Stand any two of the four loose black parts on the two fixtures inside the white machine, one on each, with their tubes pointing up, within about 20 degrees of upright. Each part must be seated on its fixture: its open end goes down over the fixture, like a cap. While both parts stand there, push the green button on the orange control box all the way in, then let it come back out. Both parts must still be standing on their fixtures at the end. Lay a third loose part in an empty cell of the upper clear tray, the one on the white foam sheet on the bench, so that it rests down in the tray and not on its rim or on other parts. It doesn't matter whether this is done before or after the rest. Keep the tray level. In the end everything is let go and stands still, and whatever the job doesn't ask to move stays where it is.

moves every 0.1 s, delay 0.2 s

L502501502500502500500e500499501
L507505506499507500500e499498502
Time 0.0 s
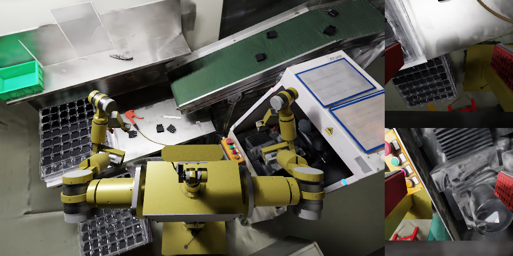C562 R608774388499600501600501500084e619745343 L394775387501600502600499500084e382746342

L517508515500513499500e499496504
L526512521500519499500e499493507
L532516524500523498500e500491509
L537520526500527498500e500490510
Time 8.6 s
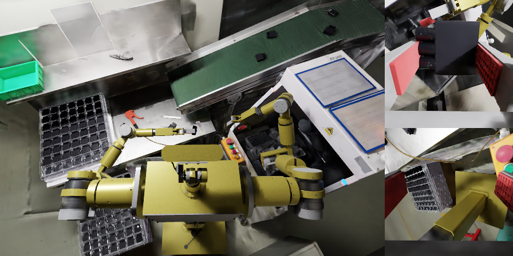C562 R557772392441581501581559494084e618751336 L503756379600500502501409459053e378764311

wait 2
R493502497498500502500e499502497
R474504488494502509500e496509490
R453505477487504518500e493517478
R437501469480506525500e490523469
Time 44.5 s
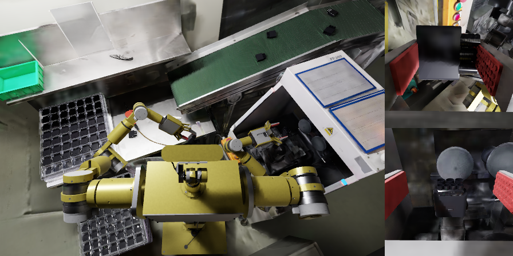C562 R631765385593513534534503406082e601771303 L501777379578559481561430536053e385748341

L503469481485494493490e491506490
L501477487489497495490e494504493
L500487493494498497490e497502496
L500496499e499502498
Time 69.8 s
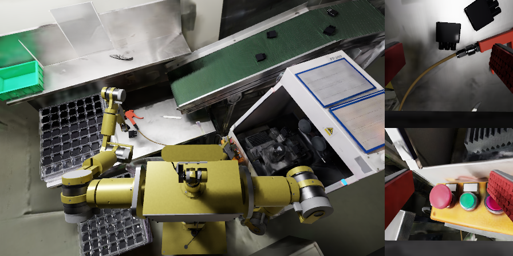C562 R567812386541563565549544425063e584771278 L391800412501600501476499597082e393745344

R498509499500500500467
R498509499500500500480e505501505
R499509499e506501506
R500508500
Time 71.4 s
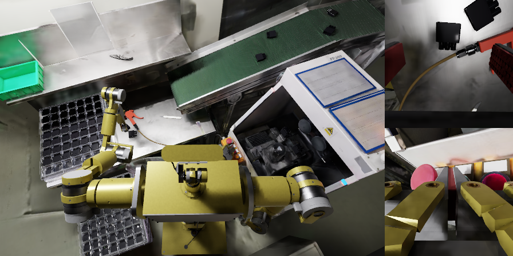C562 R565823386541564565550545426000e587772279 L391800412501600501476499597082e393745344

hold
R500502500
hold
R500502500
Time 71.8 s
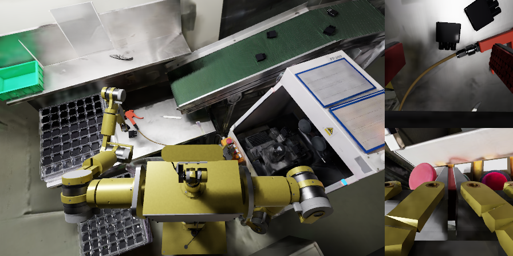C562 R565824386541564565550545426000e587772279 L391800412501600501476499597082e393745344

hold
R501502500
R500502500
R500500500
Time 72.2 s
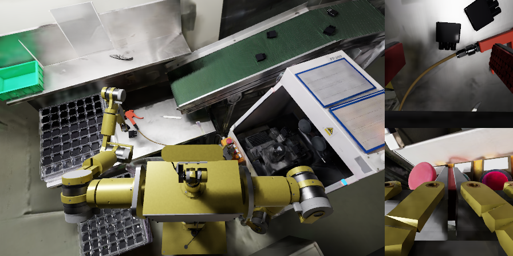C562 R565824386541563566550545426000e587772279 L391800412501600501476499597082e393745344

hold
hold
R499499500
R499499499
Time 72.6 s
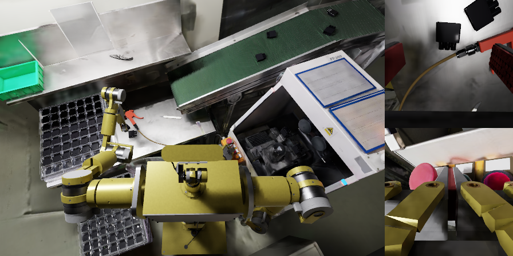C562 R565824386541563566550545426000e587772280 L391800412501600501476499597082e393745344

hold
R500495500
R500490500
R500481500
R500473500
R499483500
R499496500
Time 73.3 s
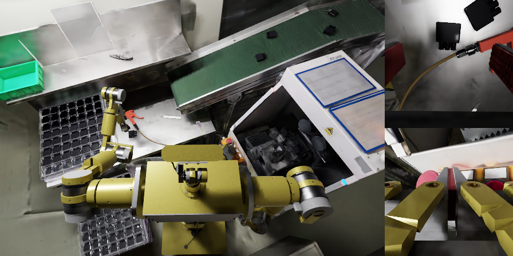C562 R566819386541563565550544425000e586772279 L391800412501600501476499597082e393745344

hold
hold
R500485500500500500540
R500470500500500500540
R499470500500501500540
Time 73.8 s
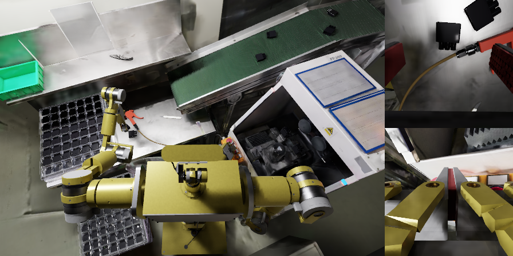C562 R566815386541563565550544426003e585772279 L391800412501600501476499597082e393745344

R499475500500501500540
R499486501500500501540
R499497501500500501533
R500500500500500500517
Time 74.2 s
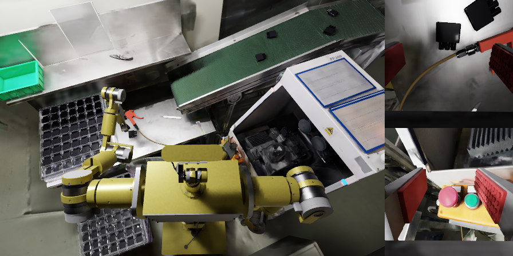C562 R566804385542564565549544425058e582771280 L391800412501600501476499597082e393745344

R500500500500500500506
hold
hold
L501509502e500501499
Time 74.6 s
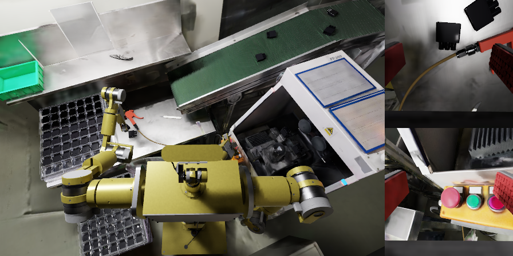C562 R566803386542564565549544425082e582771280 L391800412501600501476499597082e393746344

L501532504500501500500e499506494
L501557503499503501500e498512488
L501570498499503501500e497514485
L500566494499503500500e497514484
L499545492e498509489
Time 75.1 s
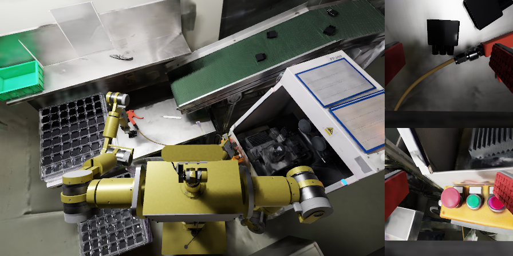C562 R566803386542564565549544425082e582771280 L392817415501600502479498598082e393748341

L499518495e500504496
L500504499
hold
hold
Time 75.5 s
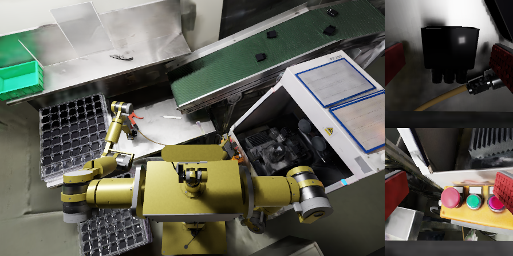C562 R566803386542564565549544425082e582771280 L392832412500600500481500598082e392752337

hold
L500500500500501500460
L500500500500501500460
L500500500500500500460
L500500500500500500460
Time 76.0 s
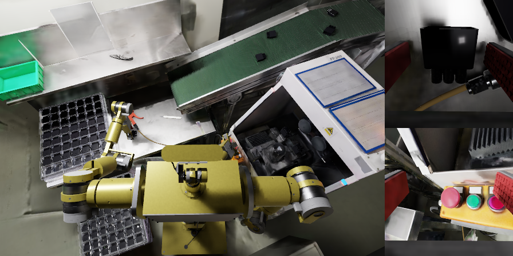C562 R566803386542564565549544425082e582771280 L392832412500600500481500598064e392752337

L500500500500500500460
L500500500500500500460
L500500500500500500460
hold
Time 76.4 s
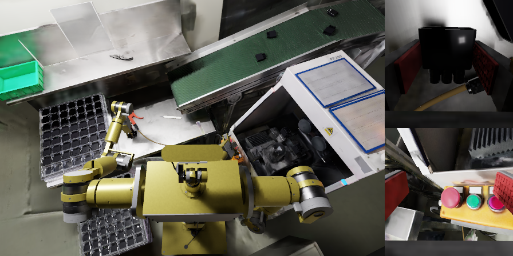C562 R566803386542564565549544425082e582771280 L392832412500600500481500598049e392752337

L500496500
L500492500
L500478501
L500466501
L500458502
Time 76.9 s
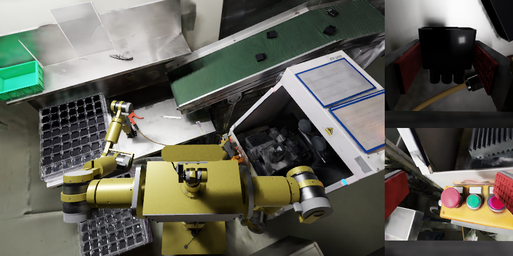C562 R566803386542564565549544425082e582771280 L392829412500600500482500598049e392751337

L500455501
L501453502
L501453502
L500453503
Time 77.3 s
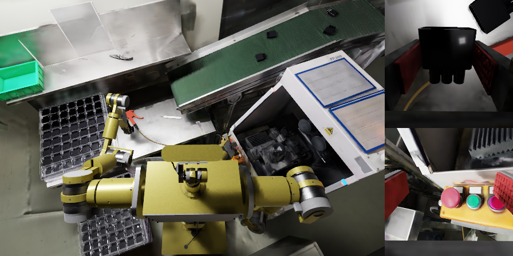C562 R566803386542564565549544425082e582771280 L391812412500600500482500598049e392748341

L500453502
L500473502
L501492502
L501500500
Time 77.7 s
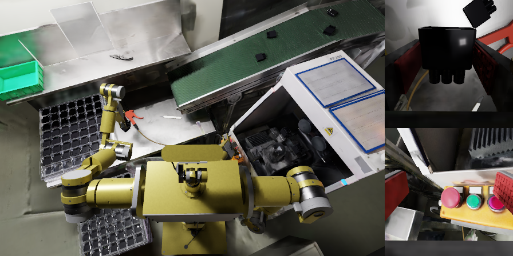C562 R566803386542564565549544425082e582771280 L391793412500600501482499598049e393743346

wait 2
L496500500501497500490e500501499
L487499499502489499490e501504496
L475500496503478498490e502507493
L464501490503467498490e502509490
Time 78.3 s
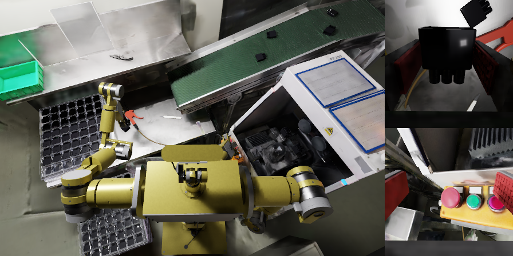C562 R566803386542564565549544425082e582771280 L390792413500600502477498597049e393742346

L454504482503459497490e503511488
L447508471502454497490e505513486
L444512458500449497490e506513485
L446514448499448497490e507512485
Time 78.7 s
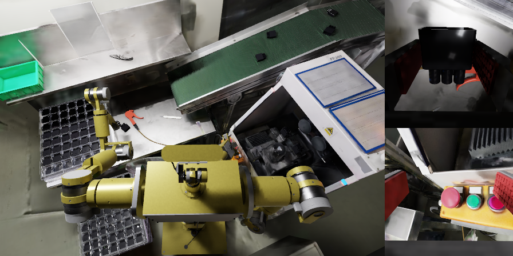C562 R566803386542564565549544425082e582771280 L373793407501600507431496572049e394746342

L452516440498450498490e508512485
L461517437496454499490e508511486
L471515440496461499490e506508488
L480511452496470499490e505506491
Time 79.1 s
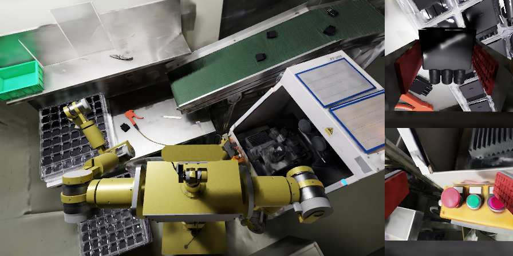C562 R566803386542564565549544425082e582771280 L351799384500600505400500504049e397751336

L490507470497483499490e502503495
L497503489499494500490e502501498
L499500498
hold
